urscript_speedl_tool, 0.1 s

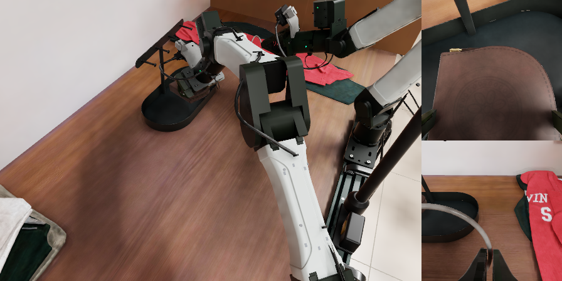R 159 455 803, -84 32 44, 47 1 88, 4. L -50 527 701, -39 81 44, 75 0 66, 80. Camera 600, 0 73 68, 100 0 0

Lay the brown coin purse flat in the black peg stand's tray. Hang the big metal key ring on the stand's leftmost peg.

speedl(in_tool([0.000, 0.000, 0.000, 0.00, 0.00, 0.00]), a=5) # right
rq_move(255) # right
speedl(in_tool([0.055, -0.032, 0.076, 0.26, 0.42, -0.32]), a=5) # left
rq_move(96) # left
